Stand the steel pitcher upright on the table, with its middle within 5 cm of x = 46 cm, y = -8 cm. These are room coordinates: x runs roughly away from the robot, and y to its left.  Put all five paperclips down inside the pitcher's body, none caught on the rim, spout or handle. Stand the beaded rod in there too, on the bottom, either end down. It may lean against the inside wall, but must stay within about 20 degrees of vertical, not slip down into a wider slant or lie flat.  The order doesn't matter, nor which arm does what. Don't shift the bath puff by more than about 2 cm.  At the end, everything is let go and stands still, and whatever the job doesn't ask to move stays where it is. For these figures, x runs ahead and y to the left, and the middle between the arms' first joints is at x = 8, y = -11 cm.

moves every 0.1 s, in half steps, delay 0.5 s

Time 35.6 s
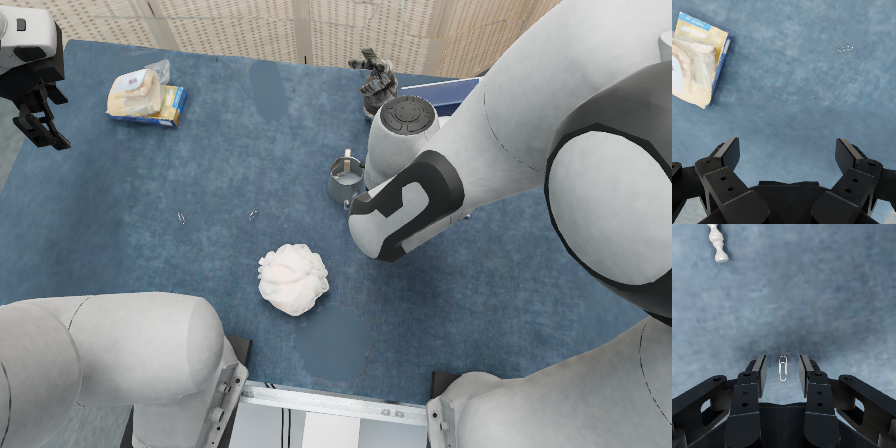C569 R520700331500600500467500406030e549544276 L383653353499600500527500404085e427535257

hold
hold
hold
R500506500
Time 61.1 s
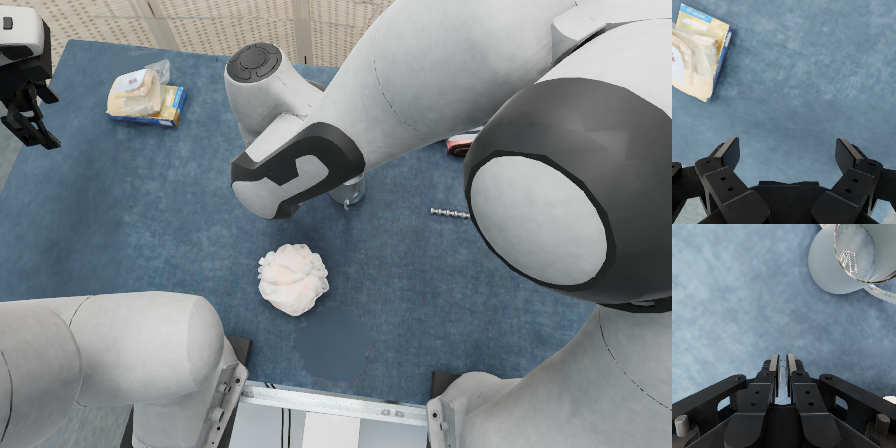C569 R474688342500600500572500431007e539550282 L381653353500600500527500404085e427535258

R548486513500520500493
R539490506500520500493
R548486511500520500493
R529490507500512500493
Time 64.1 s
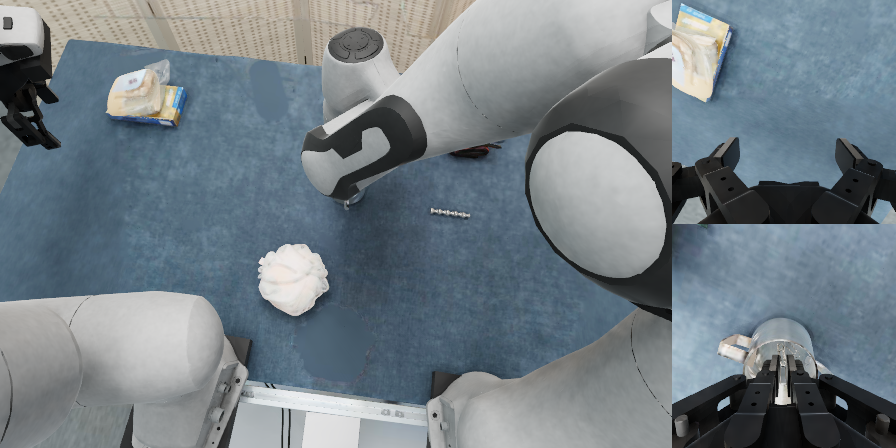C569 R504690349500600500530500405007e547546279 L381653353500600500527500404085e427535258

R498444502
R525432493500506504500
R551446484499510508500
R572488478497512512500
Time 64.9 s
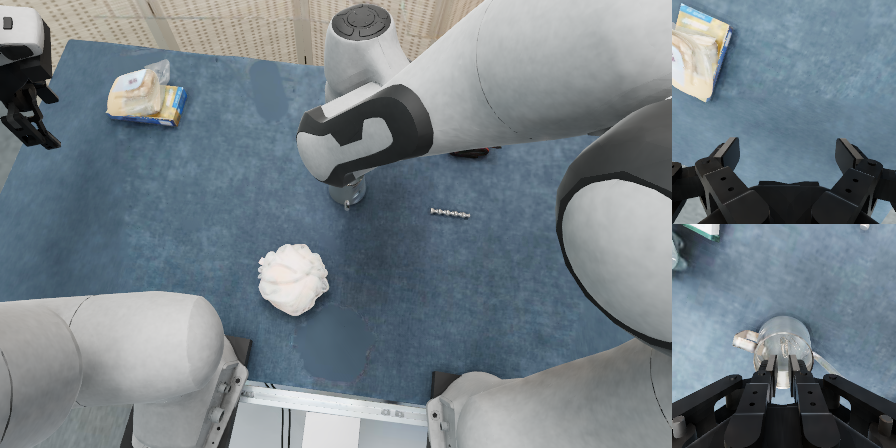C569 R509679348498600500526500403012e549542270 L381653353500600500527500404085e427535258

R563512485501512512516
R562514481501510512507
R560514483499512512500
R563512485499512512500
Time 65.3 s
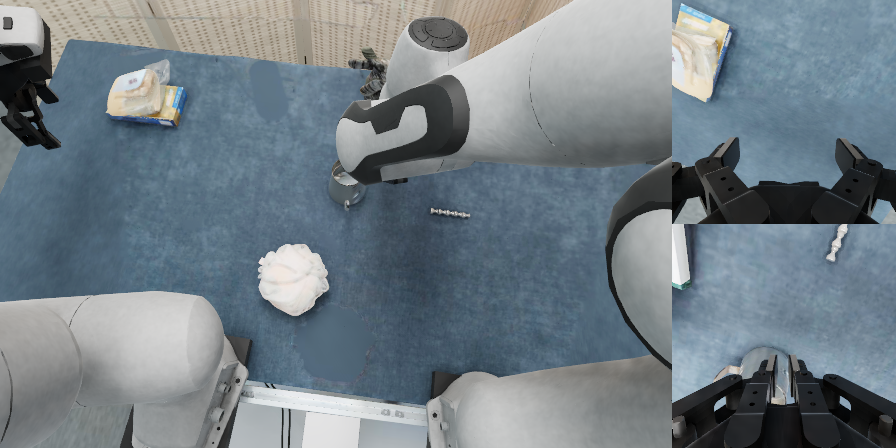C569 R522681344489599499517501402014e553539265 L381653353500600500527500404085e427535258

R565512485499510512500
R562512483499510512500
R562512483499512512500
R562514483499512512500
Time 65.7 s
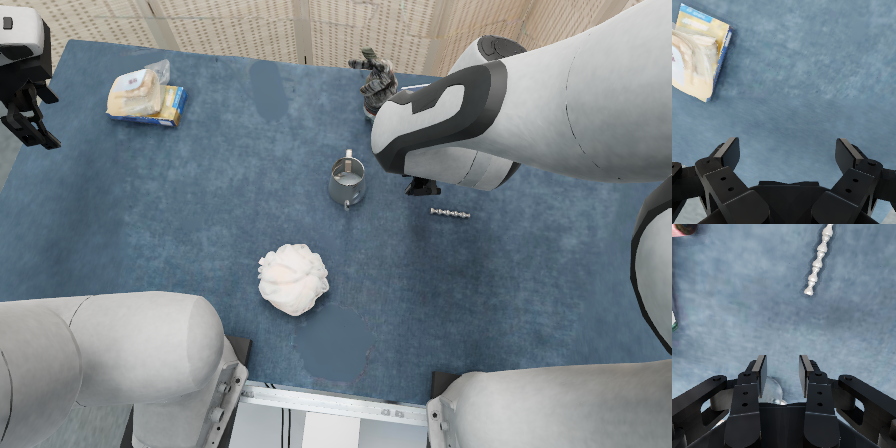C569 R536684341480598500508502400030e555539263 L381653353500600500527500404085e427535258

R560514483499510512500
R557514485499510510500
R536508494499506508500
R526508495501504506500
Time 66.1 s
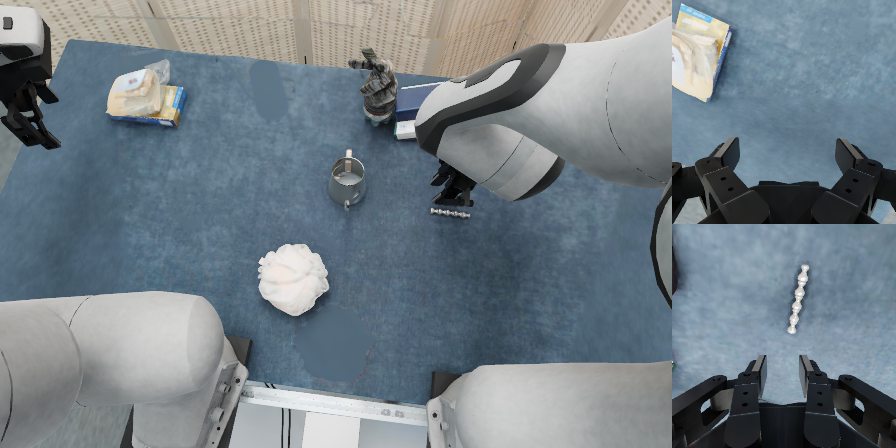C569 R548686338473596502500502400030e558539263 L381653353500600500527500404085e427535258

R524508497501506506500
R531510492499506506500
R527506493498504504500
R518504498500502504500
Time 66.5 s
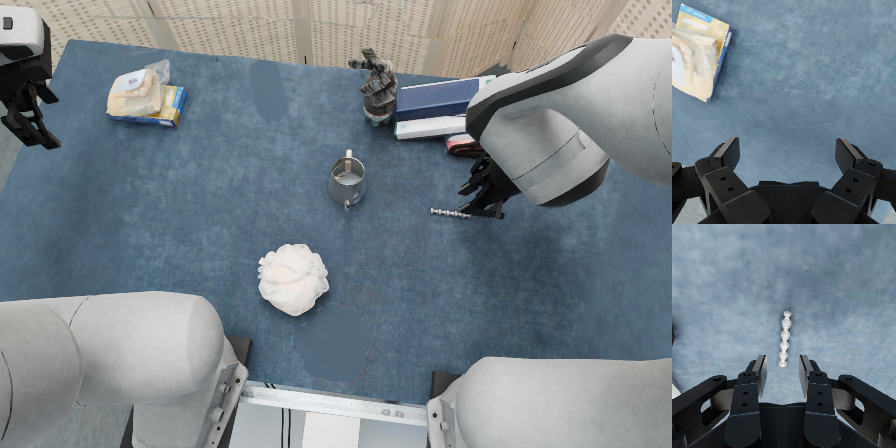C569 R561689334466594504492501400030e562539264 L381653353500600500527500404085e427535258

R514504496
R514504496498502504500
R516504498
R514504498500502502500
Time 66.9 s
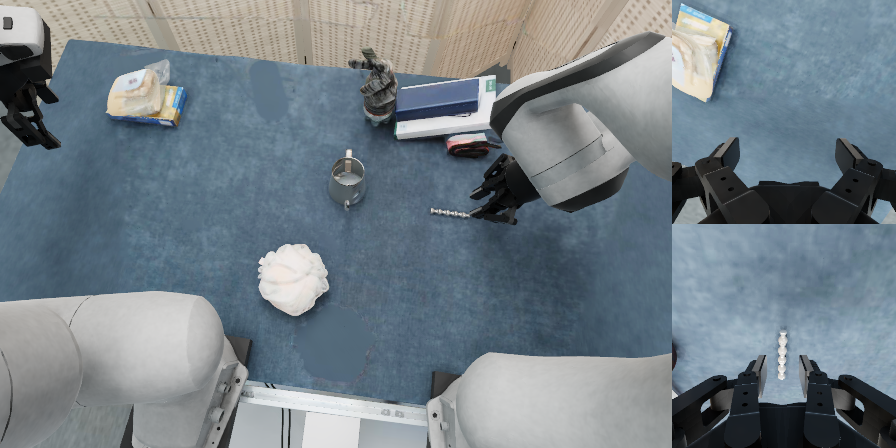C569 R566690333463593505487500401030e564540265 L381653353500600500527500404085e427535258

R514504498
R506504497
hold
hold
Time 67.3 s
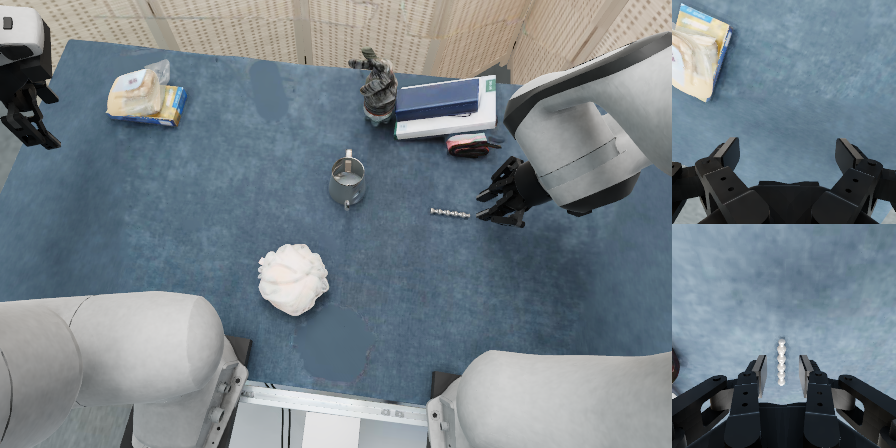C569 R568691332461592506486500401030e566540266 L381653353500600500527500404085e427535258

hold
hold
R498506502501500510500
R496510502502500520500
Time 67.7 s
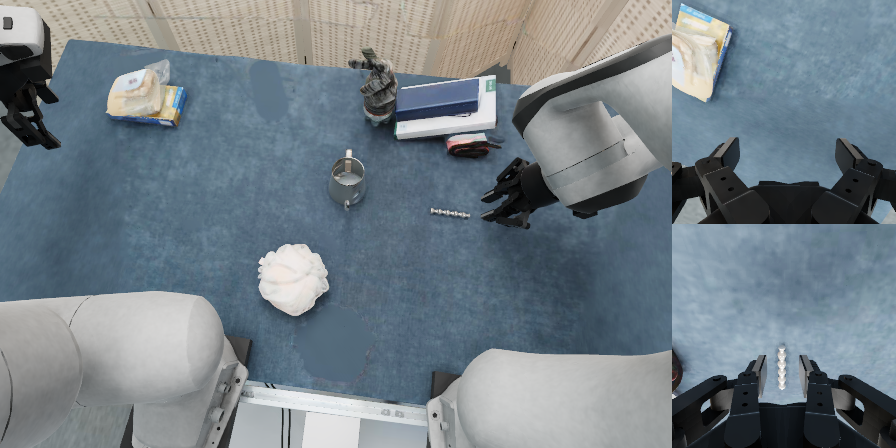C569 R570691332461592506485500401030e567540266 L381653353500600500527500404085e427535258

R498514504503502524500
R500514504503500522500
R492510503503500522500
R494510503502500520500
R500510502504500520500
R496512502504500522500
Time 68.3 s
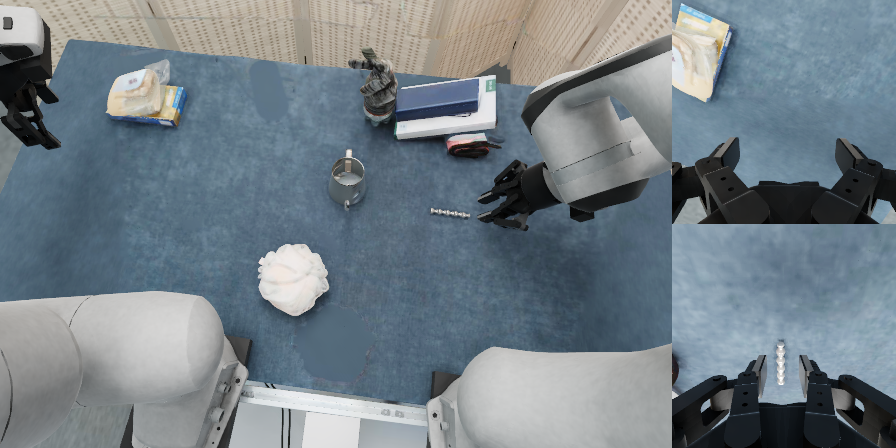C569 R569693332453588507485500401030e568541269 L381653353500600500527500404085e427535258

R494510503504500522500
R498512502502500520500
R496510502503500522500
R496510504504500520500
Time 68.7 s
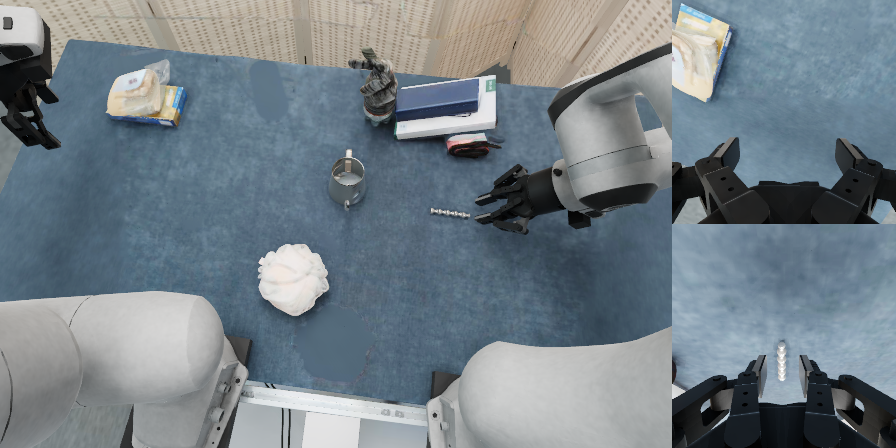C569 R568695332441580509485499401030e574545274 L381653353500600500527500404085e427535258

R498512502504500522500
R496510502503500522500
R496510502503500522500
R500510502501500510500
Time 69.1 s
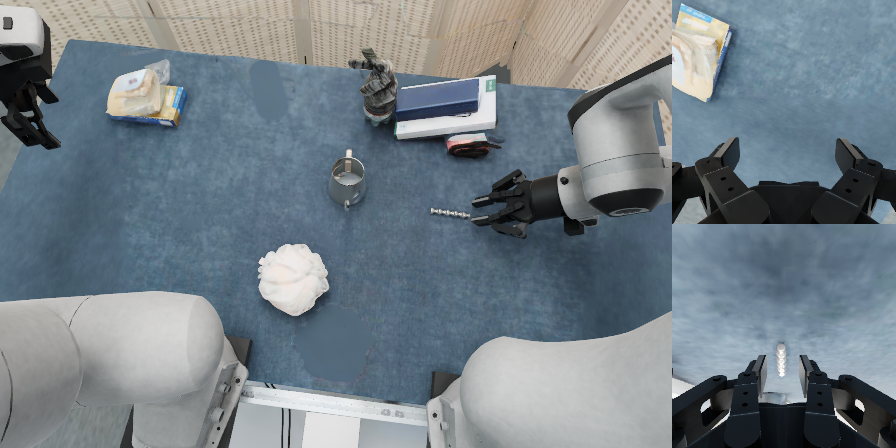C569 R567698332429570510485499401030e580549280 L381653353500600500527500404085e427535258

R496504500
R494500501
R492502501
R496506498
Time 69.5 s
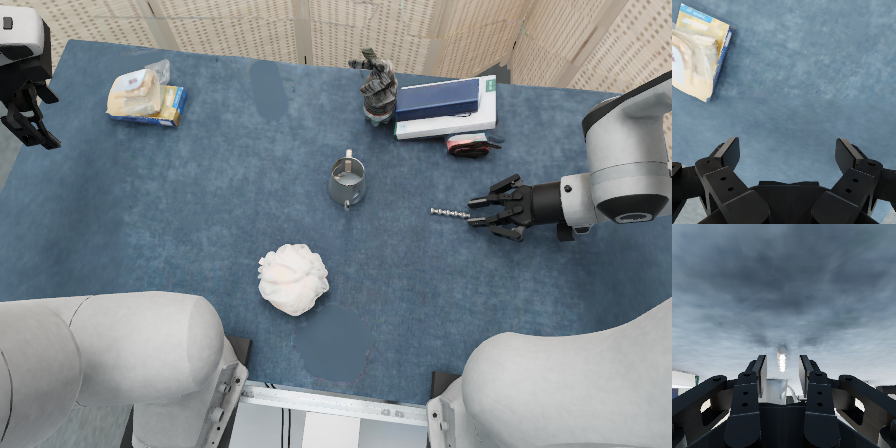C569 R566700333419558512485499401030e586554285 L381653353500600500527500404085e427535258

R496506500
R494506501
R500500500
hold
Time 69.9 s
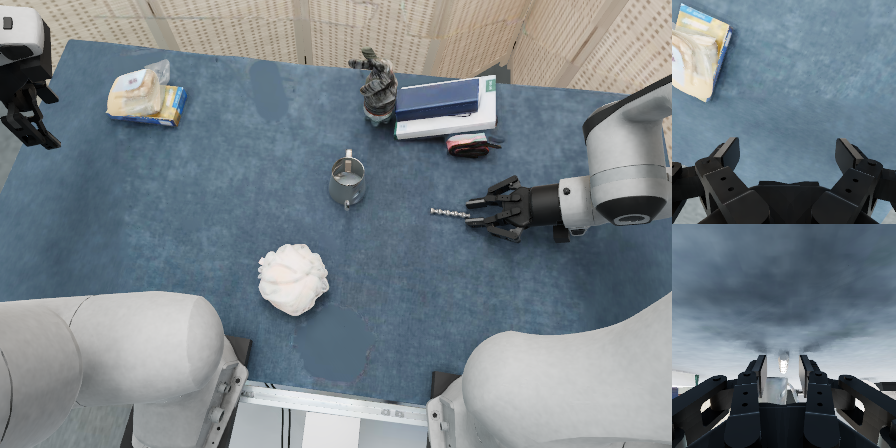C569 R565701333418556512485499401030e588557287 L381653353500600500527500404085e427535258

hold
hold
R500500500500500500470
R500502500500500500470
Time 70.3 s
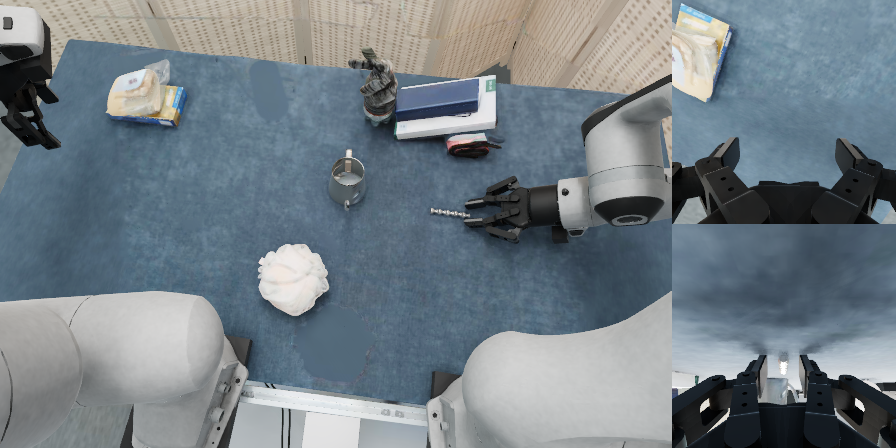C569 R564702333418556512485500401030e588557287 L381653353500600500527500404085e427535258

R500502500500500500473
R500500496500500500482
R500502496500500500491
R500502496500500500492
R492476499500500498492
